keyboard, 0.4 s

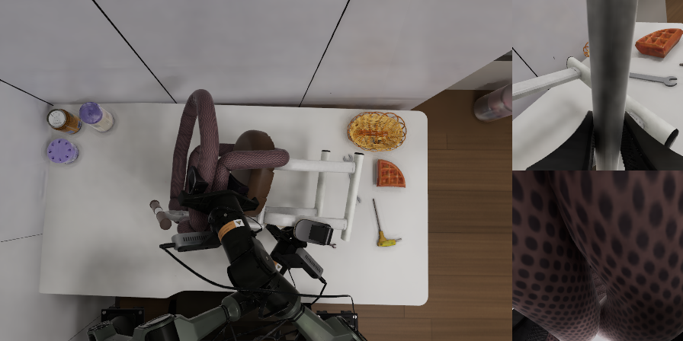R -94 745 48, -39 57 72, -79 -61 6, 67. L 125 1023 -61, 55 33 77, 67 38 -64, 18. Camera 1171, 0 100 8, 100 0 0

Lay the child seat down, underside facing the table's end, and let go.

R> a24 f42 w10 k1 q1 l7 x39 L> d10 f13 w12 k1 q2 l7 x18
